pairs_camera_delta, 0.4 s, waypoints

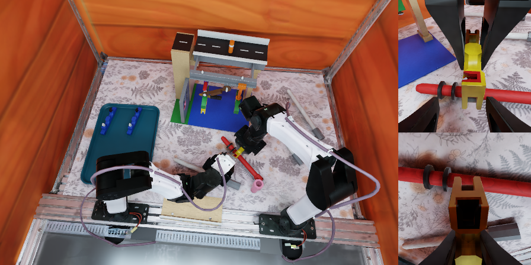R 161 66 916, -22 49 84, 69 69 -22, 18. L 112 100 900, 63 -48 61, 72 66 -22, 44. Camera 940, 2 -47 -88

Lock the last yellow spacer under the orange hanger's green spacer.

R: position x=+1 y=+0 z=-1 rotation rx=-0.2 ry=+0.0 rz=+0.0 grip=-18 | L: position x=+11 y=-1 z=+4 rotation rx=+0.1 ry=+1.2 rz=+1.6
